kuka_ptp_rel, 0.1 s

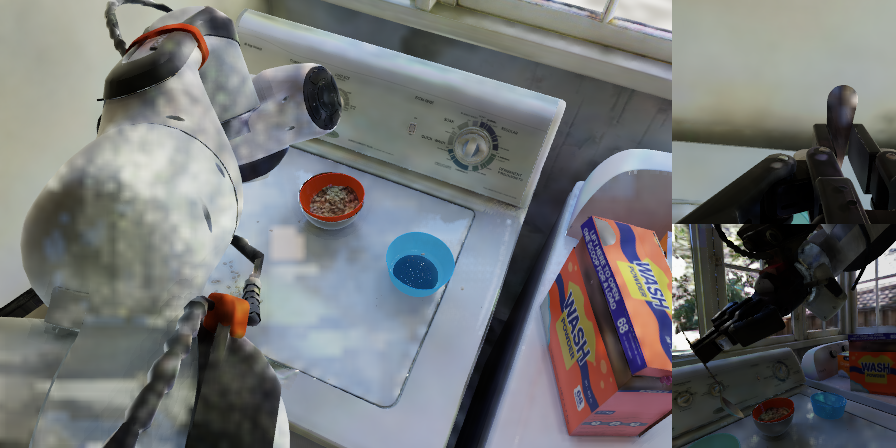R joints -20 12 43 -114 62 133 61, 576 366 291, 8 83 -56, 98 3 19, 13. Camera 112 -155 908, 54 28 -79, 46 -89 0

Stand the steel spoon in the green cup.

PTP_REL {A1 0.13, A2 0.89, A3 0.18, A4 0.44, A5 0.51, A6 -0.12, A7 0.75}
GRIP(0.2)
